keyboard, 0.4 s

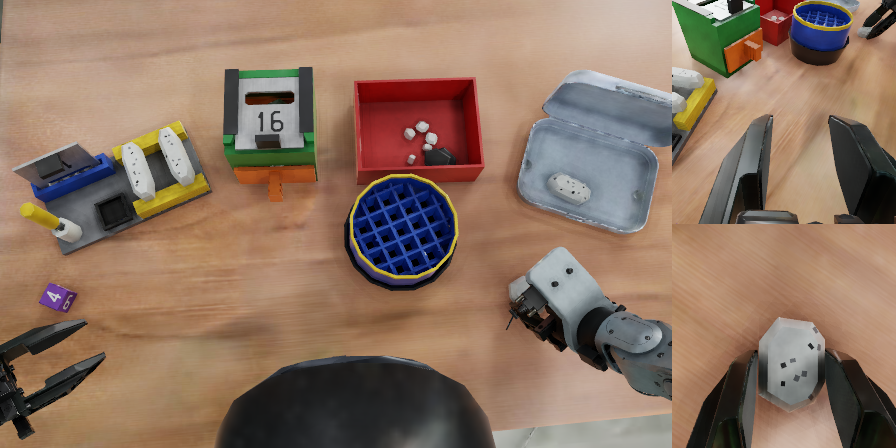R 230 679 86, -33 84 43, 78 -1 63, 34. L -232 538 24, 79 34 51, 56 -7 -82, 32. Camera 689, 0 97 25, 100 0 0

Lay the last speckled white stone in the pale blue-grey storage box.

R> d4 r33 s2 x34 L> x1
